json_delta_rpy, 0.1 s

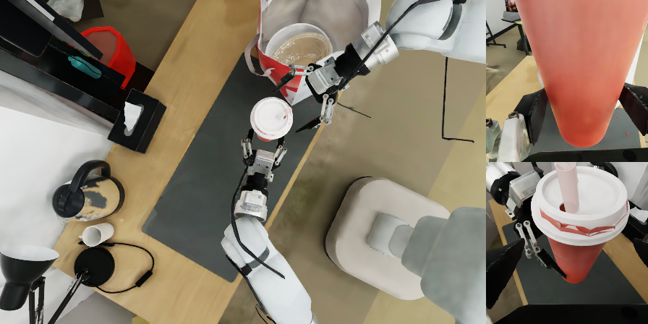R 657 -104 448, 46 72 -52, 84 -54 0, 97. L 674 -82 346, 21 -93 -31, -97 -23 2, 63. Camera 673 62 1063, 3 -5 -100, -90 -44 0

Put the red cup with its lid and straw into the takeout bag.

{"right": {"position": {"x": 2.6, "y": 4.1, "z": -3.1}, "grip": 1.00}, "left": {"grip": 0.23}}
